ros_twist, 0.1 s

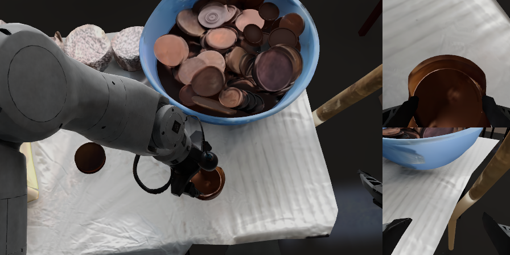R 251 -400 161, 73 32 -60, 39 -92 -2, 82. L 295 -62 35, -19 -38 -91, -89 46 0, 70. Camera 98 -4 812, 39 -5 -92, -13 -99 0

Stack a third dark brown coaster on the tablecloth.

right_twist: {linear: {x: 0.000, y: 0.000, z: 0.000}, angular: {x: 0.00, y: 0.00, z: 0.00}}
right_gripper: {position: 0.082}
left_twist: {linear: {x: 0.007, y: 0.000, z: 0.107}, angular: {x: 0.00, y: 0.00, z: 0.00}}
left_gripper: {position: 0.056}
